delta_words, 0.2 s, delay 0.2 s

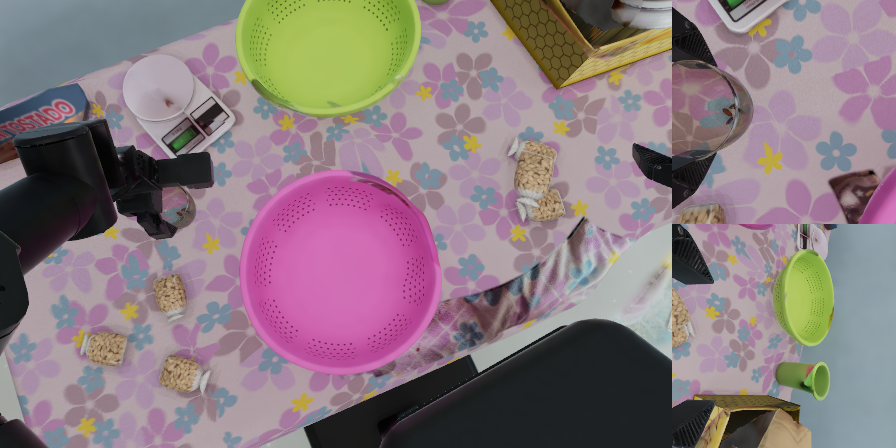R 438 653 268, -56 58 60, 71 -4 70, 103. L -305 879 191, 0 100 0, 13 -1 -99, 78. Camera 951, 0 98 18, 100 0 0

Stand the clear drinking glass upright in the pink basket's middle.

L left 2 up 30 away 1 tipaway 0 close 11
